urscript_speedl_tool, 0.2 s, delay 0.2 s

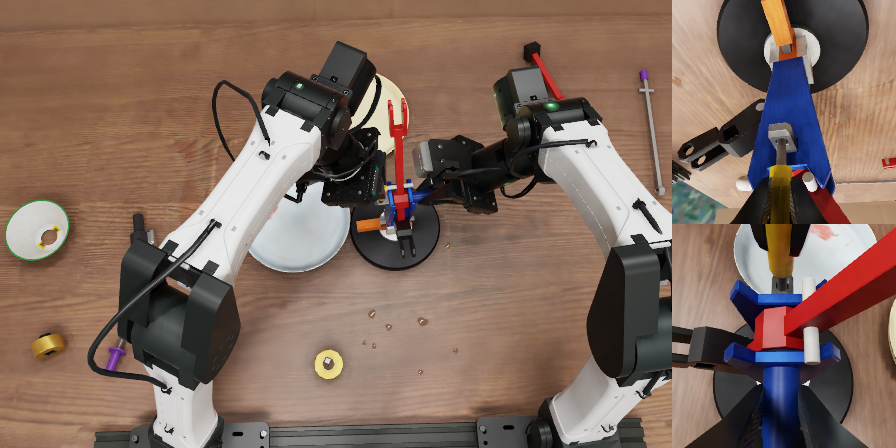R 119 776 308, -69 72 -7, -11 -1 99, 17. L 48 744 302, 46 88 -8, 16 0 99, 10. Camera 917, -1 95 32, 100 1 0

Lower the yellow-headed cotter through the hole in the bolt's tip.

speedl(in_tool([0.000, 0.000, 0.000, 0.00, 0.00, 0.00]), a=5) # right
rq_move(255) # right
speedl(in_tool([0.011, -0.006, 0.028, 0.00, 0.00, 0.00]), a=5) # left
rq_move(255) # left
